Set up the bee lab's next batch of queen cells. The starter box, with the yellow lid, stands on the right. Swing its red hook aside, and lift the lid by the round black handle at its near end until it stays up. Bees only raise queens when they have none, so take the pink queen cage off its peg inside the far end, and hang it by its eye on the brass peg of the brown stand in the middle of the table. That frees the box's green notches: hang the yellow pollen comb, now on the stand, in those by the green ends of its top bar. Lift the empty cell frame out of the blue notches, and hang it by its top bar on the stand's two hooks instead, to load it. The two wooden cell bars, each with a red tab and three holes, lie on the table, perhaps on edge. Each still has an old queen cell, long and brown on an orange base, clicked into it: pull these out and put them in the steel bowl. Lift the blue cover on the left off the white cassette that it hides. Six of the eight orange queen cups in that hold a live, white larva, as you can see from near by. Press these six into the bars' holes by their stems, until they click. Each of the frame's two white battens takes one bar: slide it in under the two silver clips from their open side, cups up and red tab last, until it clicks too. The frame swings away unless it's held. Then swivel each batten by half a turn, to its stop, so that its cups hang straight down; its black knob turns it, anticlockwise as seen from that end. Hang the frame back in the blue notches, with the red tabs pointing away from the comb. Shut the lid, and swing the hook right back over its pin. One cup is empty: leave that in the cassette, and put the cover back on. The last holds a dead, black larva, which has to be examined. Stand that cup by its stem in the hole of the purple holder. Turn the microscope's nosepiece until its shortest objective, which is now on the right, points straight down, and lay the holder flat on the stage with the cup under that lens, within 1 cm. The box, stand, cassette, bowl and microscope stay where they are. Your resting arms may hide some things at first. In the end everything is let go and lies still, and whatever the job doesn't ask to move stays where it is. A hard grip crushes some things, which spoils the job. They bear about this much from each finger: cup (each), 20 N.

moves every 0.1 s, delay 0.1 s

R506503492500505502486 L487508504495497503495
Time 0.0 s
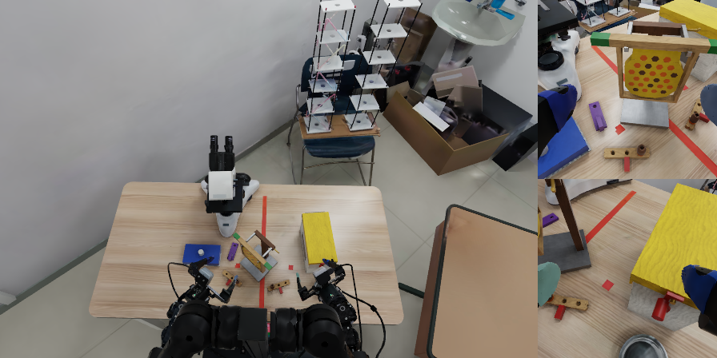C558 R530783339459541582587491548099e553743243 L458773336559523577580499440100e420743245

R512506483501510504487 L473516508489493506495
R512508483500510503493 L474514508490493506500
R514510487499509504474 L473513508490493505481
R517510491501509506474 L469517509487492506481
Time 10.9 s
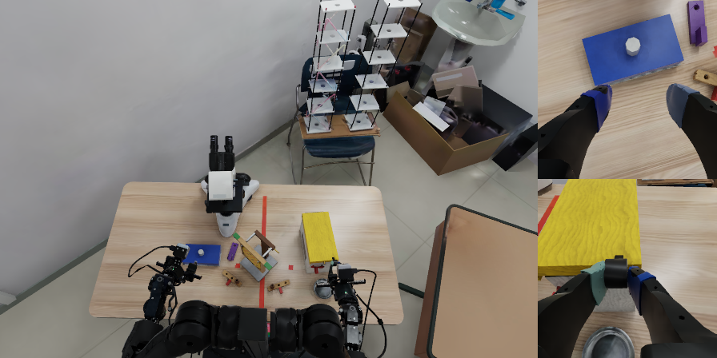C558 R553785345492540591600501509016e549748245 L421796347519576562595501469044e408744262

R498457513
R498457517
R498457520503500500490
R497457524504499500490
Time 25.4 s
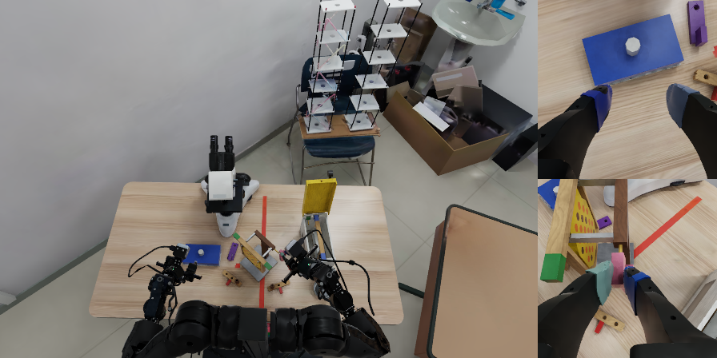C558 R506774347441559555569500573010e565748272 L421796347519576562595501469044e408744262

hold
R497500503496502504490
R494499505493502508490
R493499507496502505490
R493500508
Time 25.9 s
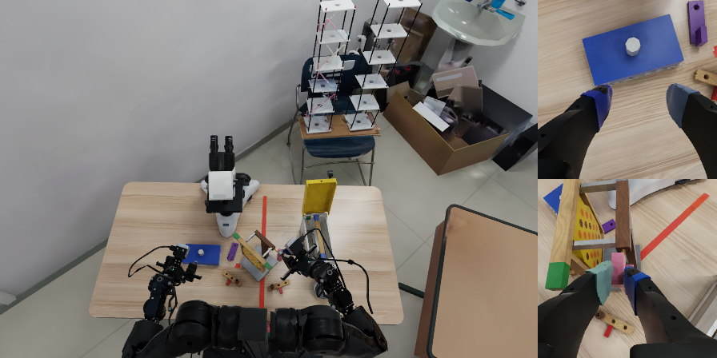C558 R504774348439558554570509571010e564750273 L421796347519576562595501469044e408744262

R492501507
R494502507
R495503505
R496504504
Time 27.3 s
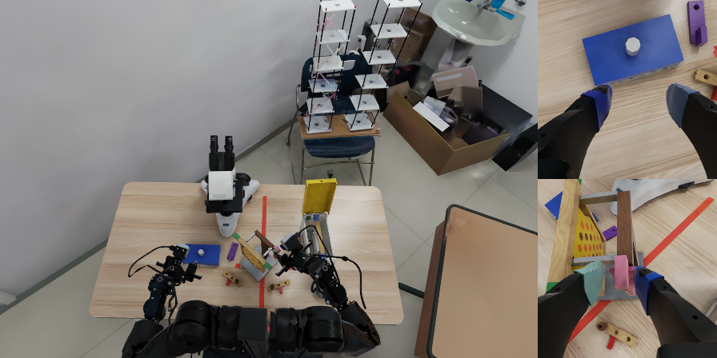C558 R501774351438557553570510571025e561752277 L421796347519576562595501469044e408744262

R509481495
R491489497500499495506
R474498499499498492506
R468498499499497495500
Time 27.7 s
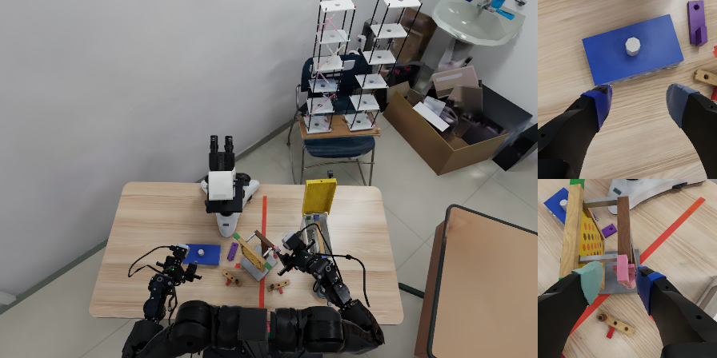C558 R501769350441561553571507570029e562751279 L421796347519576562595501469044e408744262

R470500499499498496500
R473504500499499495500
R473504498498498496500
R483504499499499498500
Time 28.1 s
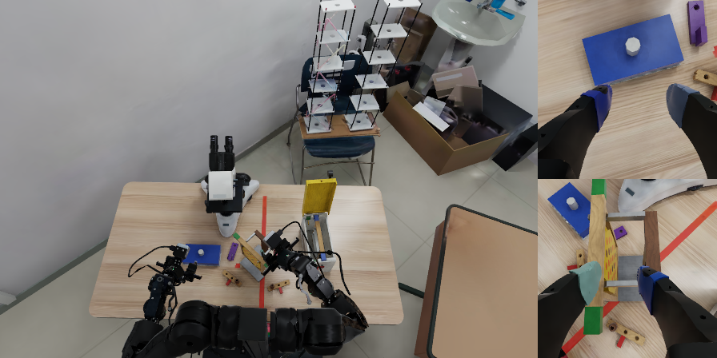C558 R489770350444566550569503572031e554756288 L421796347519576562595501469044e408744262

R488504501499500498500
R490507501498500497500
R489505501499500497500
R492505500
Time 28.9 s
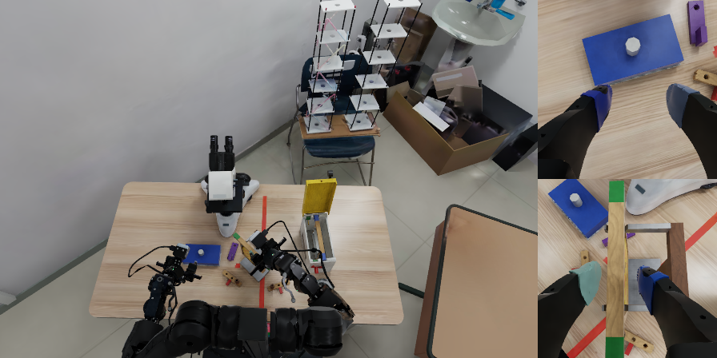C558 R481773350448570548569501573031e547759293 L421796347519576562595501469044e408744262

R495503500
R498501500
hold
hold
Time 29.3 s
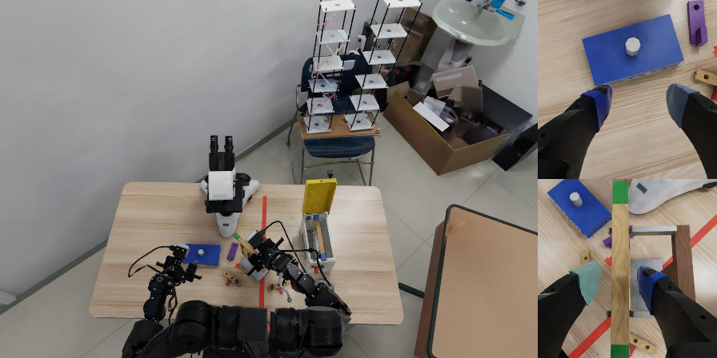C558 R479774350449571548569500572031e545760294 L421796347519576562595501469044e408744262

hold
R498510502
R496519503
R496520501
R497517500
R498508500
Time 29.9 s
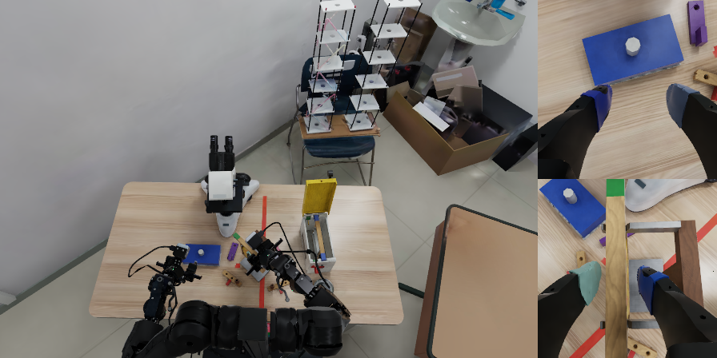C558 R478780352450572549570500572031e544760293 L421796347519576562595501469044e408744262

R499504499
R499501499499499500469
R499501499499499500469
R499500499500499500483
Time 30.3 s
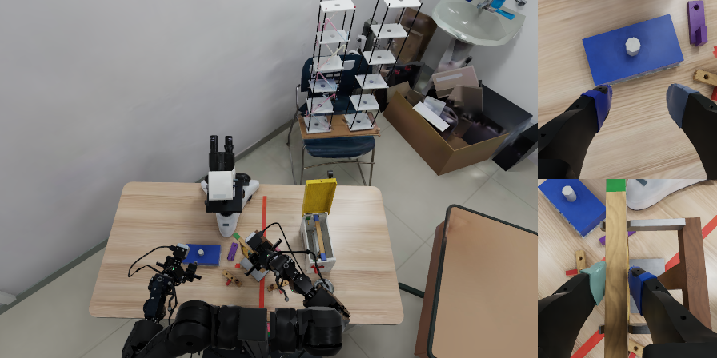C558 R478781352450572548569500572016e544760293 L421796347519576562595501469044e408744262

R499500499500499500484
R500500499500500500484
R500500500500500500484
R500496501
R500491501
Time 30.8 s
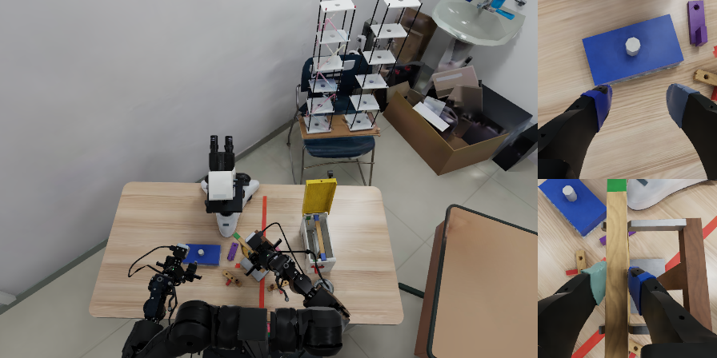C558 R478781351450572548569500572016e544760293 L421796347519576562595501469044e408744262

R500490500
R499487502
R494490497
R489494491
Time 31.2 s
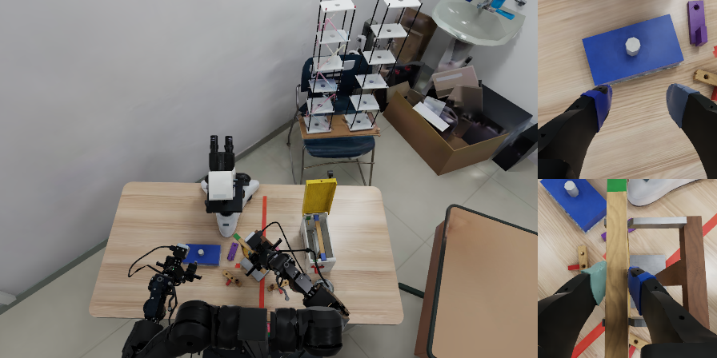C558 R478779351451574546569500573016e543760294 L421796347519576562595501469044e408744262

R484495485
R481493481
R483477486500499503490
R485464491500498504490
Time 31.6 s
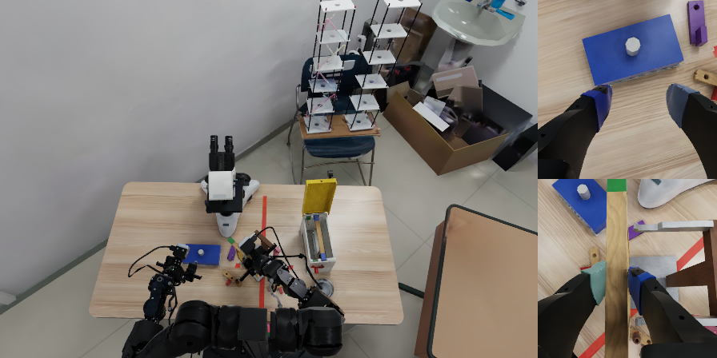C558 R473778345451574546569501572016e540761294 L421796347519576562595501469044e408744262

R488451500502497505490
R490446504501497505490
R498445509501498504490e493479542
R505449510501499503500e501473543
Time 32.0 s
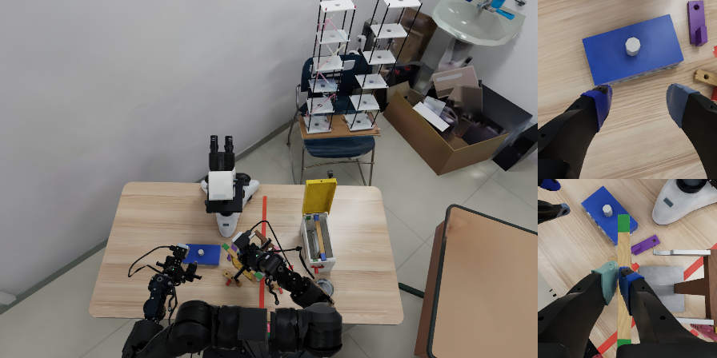C558 R468761343445572542565506576001e534758303 L421796347519576562595501469044e408744262

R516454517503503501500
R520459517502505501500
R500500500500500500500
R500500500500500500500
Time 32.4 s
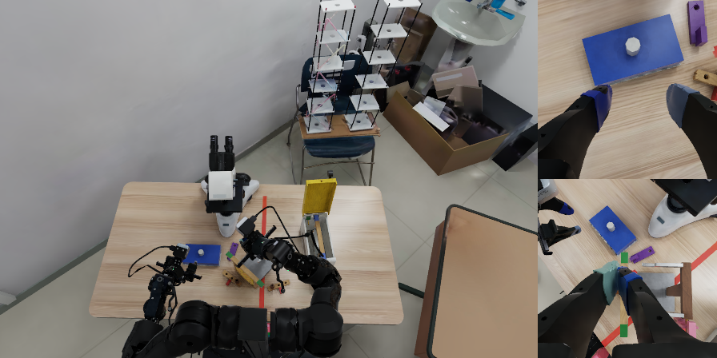C558 R472744348443570544566506575000e538747317 L421796347519576562595501469044e408744262

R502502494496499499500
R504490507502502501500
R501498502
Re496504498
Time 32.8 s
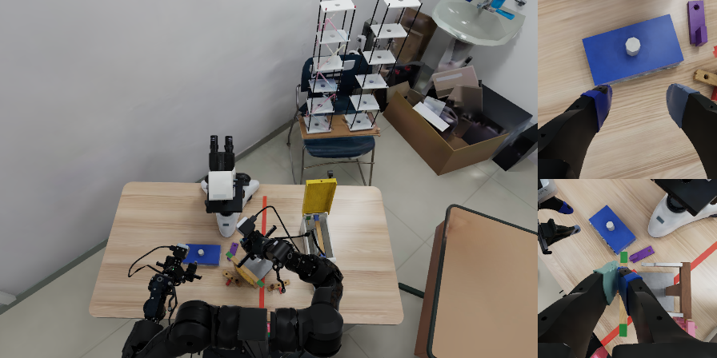C558 R472745347443571542565507576000e539746318 L421796347519576562595501469044e408744262

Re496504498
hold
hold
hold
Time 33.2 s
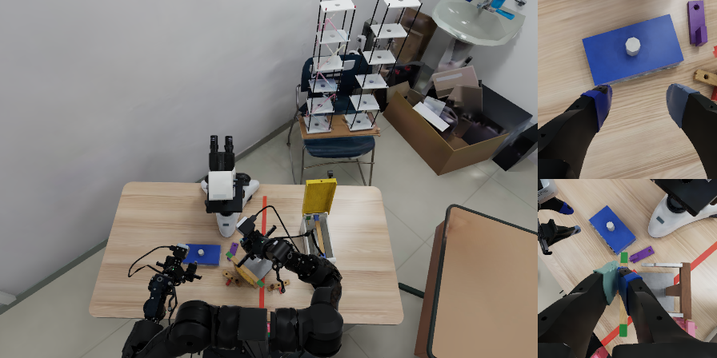C558 R472745347443571542565507576000e538747317 L421796347519576562595501469044e408744262

R501515498500498502514
R501530496500496503506
R502535494499496502500
R500535492500495502500e524509476
R500536490500495503507e524507475
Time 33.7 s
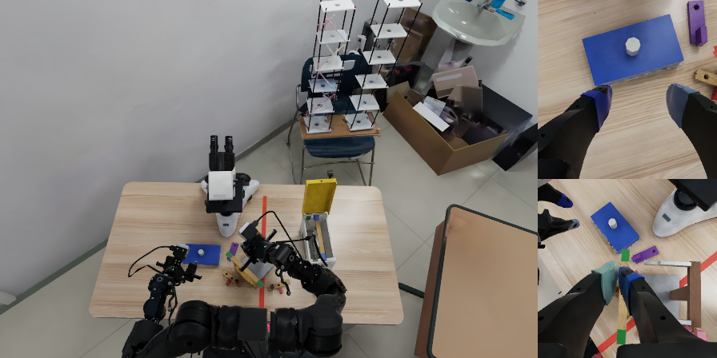C558 R471754346438568540561509579002e542753309 L421796347519576562595501469044e408744262

R502535490500496501507
R501534487501496501512
R501534485502496501509
R502532484501497500505
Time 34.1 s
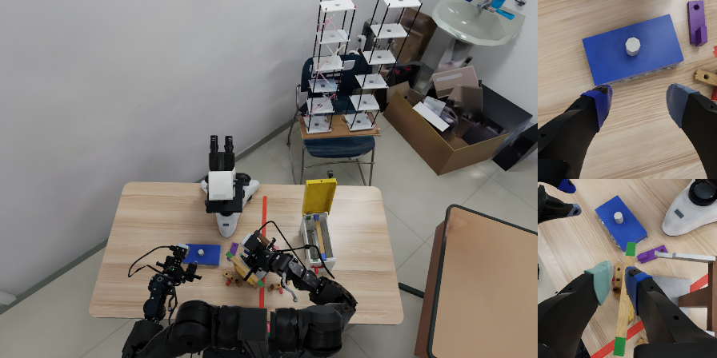C558 R471767342433564538556509583014e550755299 L421796347519576562595501469044e408744262

R503531483502499499511
R504532481504500498510
R504527482502500498506
R507523486501503498500
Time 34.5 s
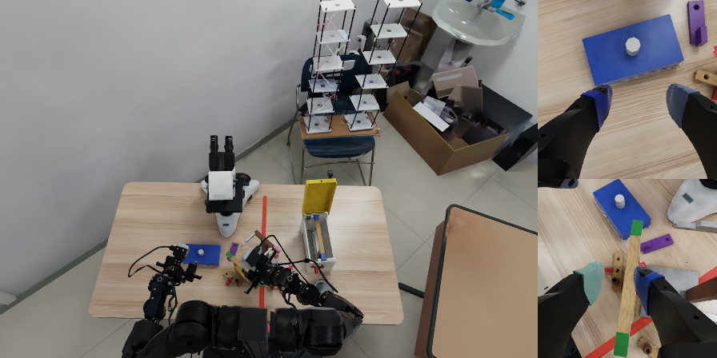C558 R472778336434563541555504583026e554757289 L421796347519576562595501469044e408744262

R509521491502505498500
R510522490500505497500
R507515493500503498500
R506512497500503499500
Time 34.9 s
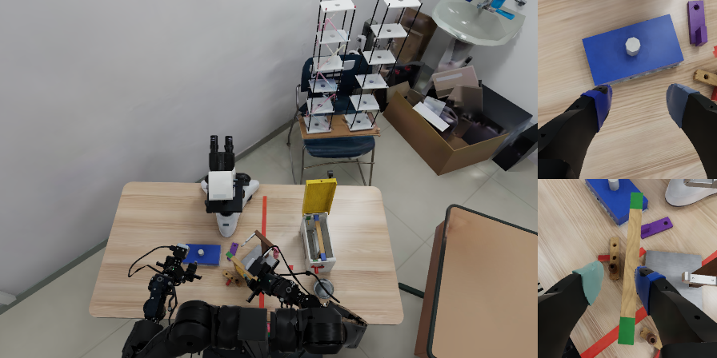C558 R475786333438564546560500580027e556756283 L421796347519576562595501469044e408744262

R507511500500504499500
R507510500499504498500
R506508500499503499500
R505507500500503499500
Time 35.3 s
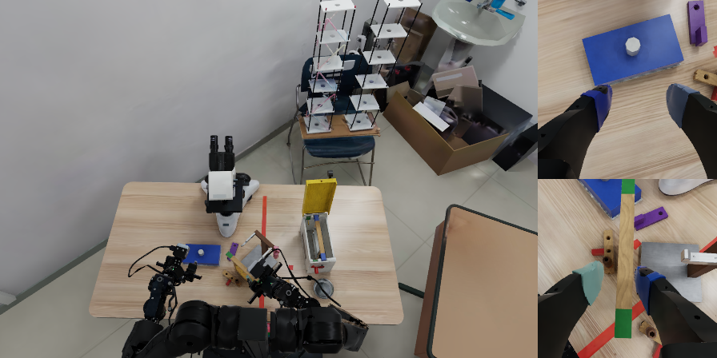C558 R477789333441564549564500577027e556756281 L421796347519576562595501469044e408744262

R506508500500503499500
R505507500500503499500
R505507500
R503504500
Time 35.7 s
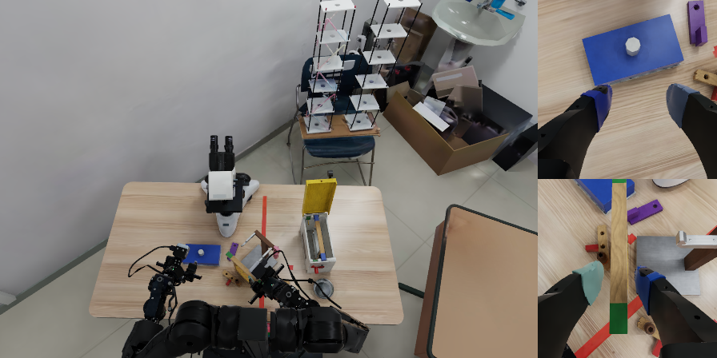C558 R479792333444565551567499575027e557756280 L421796347519576562595501469044e408744262

R501502499
Re498501496
hold
hold
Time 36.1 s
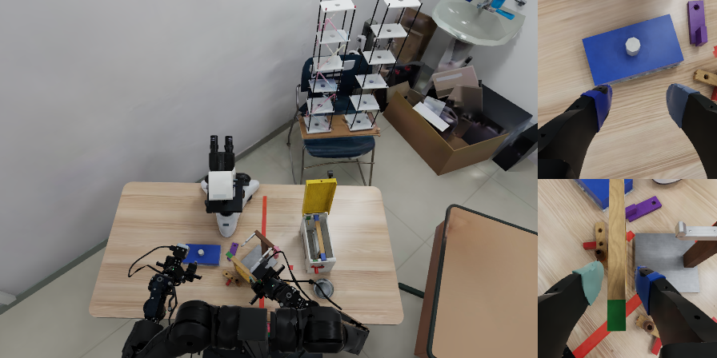C558 R480793333444565551567499574027e557756279 L421796347519576562595501469044e408744262

hold
hold
R495507503500500501500
R491515505500499502500
R492516504
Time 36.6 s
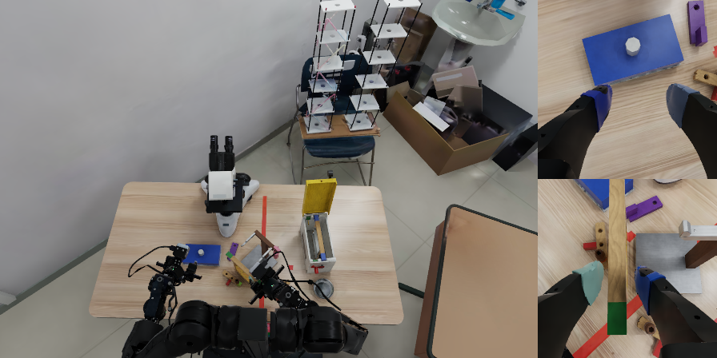C558 R479795334444565551567500574027e556757279 L421796347519576562595501469044e408744262

R494513503499499501500
R496506501
R498502500
R499499500500500500473
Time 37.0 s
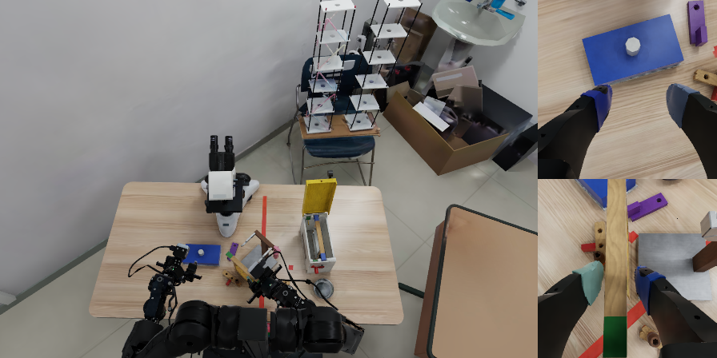C558 R477799335443565550566501575027e553758279 L421796347519576562595501469044e408744262

R499499500500500500473
R499499500500500500485
R499499500500500500484
R499499500500500501484
R501496498
R504492496
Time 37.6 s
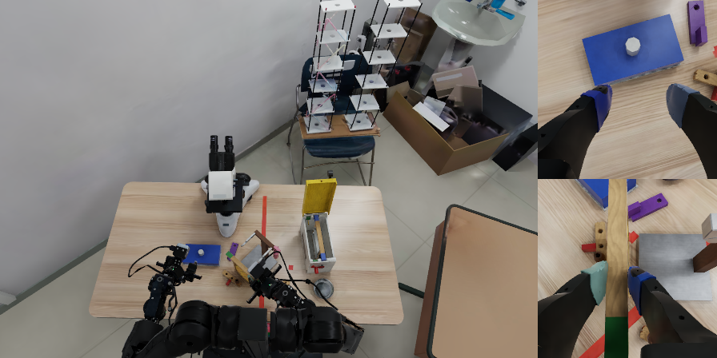C558 R477799335443565550566501575016e554758279 L421796347519576562595501469044e408744262

R510487492
R515485488
R514474492
R509463497
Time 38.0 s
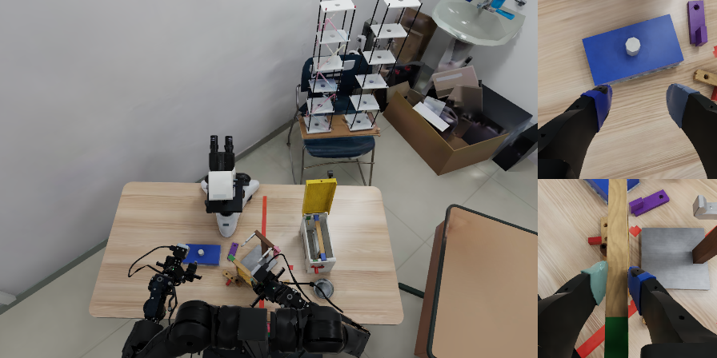C558 R480795330442566548566502575016e557756278 L421796347519576562595501469044e408744262

R499456509501500505490
R492457517499500508490
R491459522500500508490
R489459521501499508490
